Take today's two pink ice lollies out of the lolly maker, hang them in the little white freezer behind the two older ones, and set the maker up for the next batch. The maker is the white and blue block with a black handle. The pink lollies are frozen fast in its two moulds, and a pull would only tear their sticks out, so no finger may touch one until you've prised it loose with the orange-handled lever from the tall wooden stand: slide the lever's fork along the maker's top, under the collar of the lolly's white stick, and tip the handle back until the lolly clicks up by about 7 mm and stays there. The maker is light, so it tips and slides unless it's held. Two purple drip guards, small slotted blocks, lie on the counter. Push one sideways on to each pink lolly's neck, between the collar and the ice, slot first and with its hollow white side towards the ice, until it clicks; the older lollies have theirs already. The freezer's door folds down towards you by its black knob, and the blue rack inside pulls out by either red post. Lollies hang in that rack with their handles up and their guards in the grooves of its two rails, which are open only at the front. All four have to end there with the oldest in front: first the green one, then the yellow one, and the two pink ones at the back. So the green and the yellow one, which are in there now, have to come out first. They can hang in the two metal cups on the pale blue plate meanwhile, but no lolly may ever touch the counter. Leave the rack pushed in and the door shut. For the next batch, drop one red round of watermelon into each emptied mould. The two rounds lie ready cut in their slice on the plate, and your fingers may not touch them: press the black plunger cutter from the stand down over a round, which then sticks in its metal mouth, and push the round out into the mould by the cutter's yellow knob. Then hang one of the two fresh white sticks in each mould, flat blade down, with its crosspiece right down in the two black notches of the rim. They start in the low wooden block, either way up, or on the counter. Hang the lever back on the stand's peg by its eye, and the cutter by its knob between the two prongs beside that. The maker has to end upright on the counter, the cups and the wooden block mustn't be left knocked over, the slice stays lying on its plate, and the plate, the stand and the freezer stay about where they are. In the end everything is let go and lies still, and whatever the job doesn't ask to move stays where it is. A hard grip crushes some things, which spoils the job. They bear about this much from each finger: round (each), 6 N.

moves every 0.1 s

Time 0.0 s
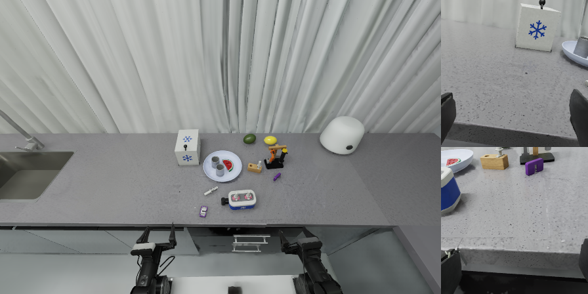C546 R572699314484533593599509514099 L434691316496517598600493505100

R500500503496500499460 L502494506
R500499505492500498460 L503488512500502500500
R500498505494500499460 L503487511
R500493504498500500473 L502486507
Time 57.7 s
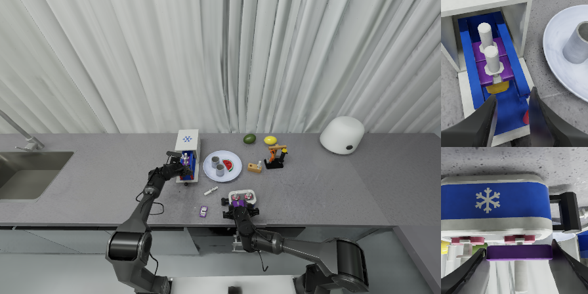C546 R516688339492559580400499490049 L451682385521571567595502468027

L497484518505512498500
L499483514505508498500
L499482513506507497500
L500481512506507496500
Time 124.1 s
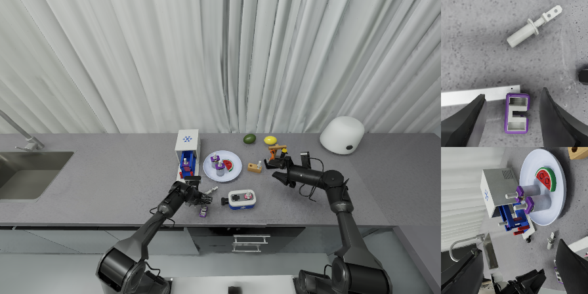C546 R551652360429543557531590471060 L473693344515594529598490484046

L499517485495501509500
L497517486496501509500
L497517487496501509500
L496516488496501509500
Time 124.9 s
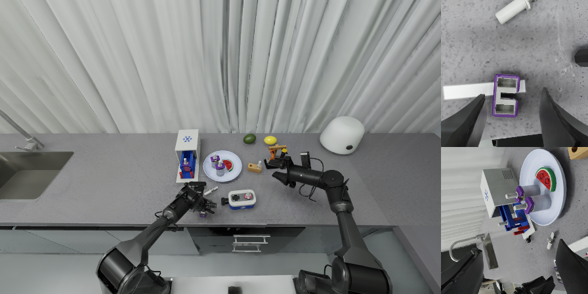C546 R551652360429543557531590471060 L477696338510596527599494486046

L493513494497502508500
L492513496497502508500
L491512497497502508500
L491512497498502507500
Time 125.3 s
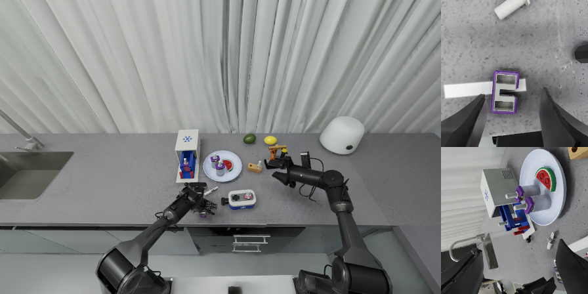C546 R551652360429543557531590471060 L477696337509596526599495486046

L491512498498502507500
L493511498498501506500
L496509498498501504500
L498507499498500503500
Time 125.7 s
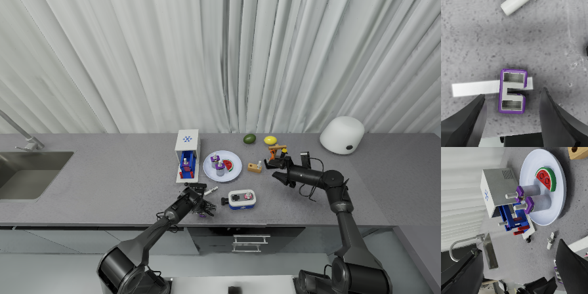C546 R551652360429543557531590471060 L475698337505597525599499484046

L498504499
L499502499
hold
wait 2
L501507501
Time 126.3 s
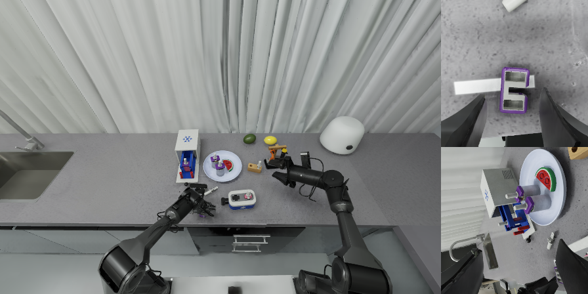C546 R551652360429543557531590471060 L475699336503597524599500485046

L501513503500501500500
L502512503
L503511505
L502509506
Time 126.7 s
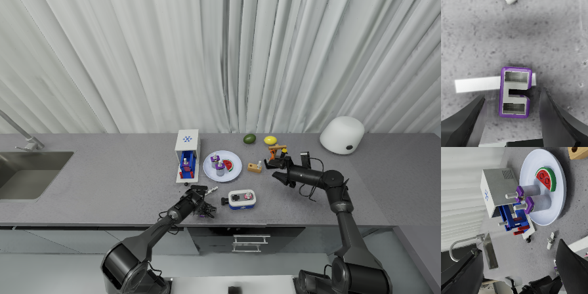C546 R551652360429543557531590471060 L475703336503597523599501484046

L502509506
L501506505
L501506505
L501506505
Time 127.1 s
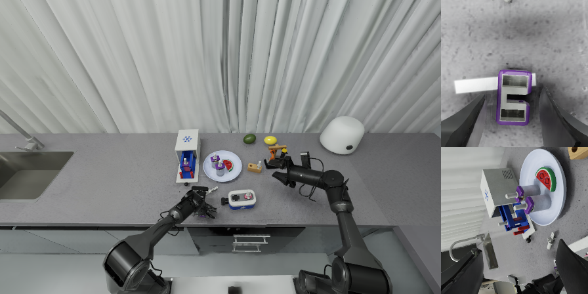C546 R551652360429543557531590471060 L475706337503597523599501484046

L501507506
L501506505
L501503505
L501500504
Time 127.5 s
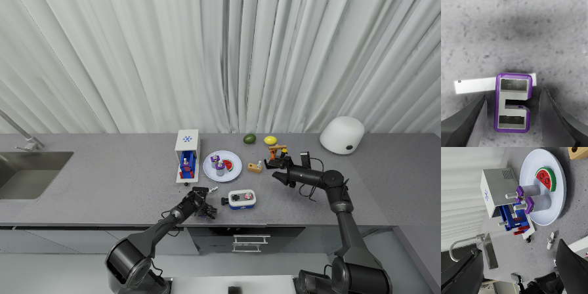C546 R551652360429543557531590471060 L476708337503597523599501483046

L500499504
L500499503
L501499503
L500499503
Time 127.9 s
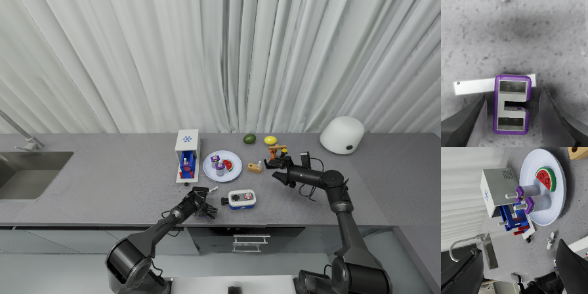C546 R551652360429543557531590471060 L476708338504597524599501483046

L500499502500500499460
L499499501500500499460
L500499501500501500469
L501499500500501499472
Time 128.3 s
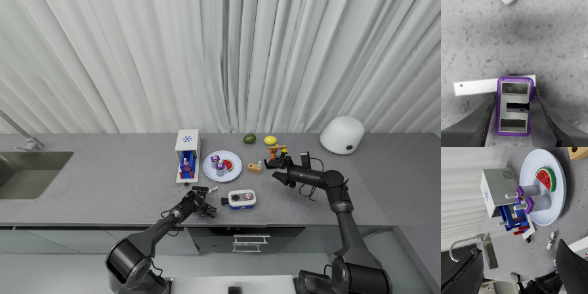C546 R551652360429543557531590471060 L475708338503597524599501483029

L502499500500500499472
L502499500500500499472
hold
hold
